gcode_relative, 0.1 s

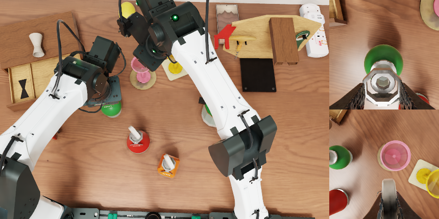R 414 27 219, 22 32 -92, 81 -59 -1, 11. L 336 147 122, 21 4 -98, 18 -98 0, 36. Camera 47 -26 869, 32 1 -95, 3 -100 0

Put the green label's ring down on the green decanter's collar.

T1 G91 G1 X0.0 Y0.0 Z0.0 A0.0 B0.0 C0.0 S0.0
T2 G91 G1 X-0.1 Y0.0 Z-0.9 A0.0 B0.0 C0.0 S0.0
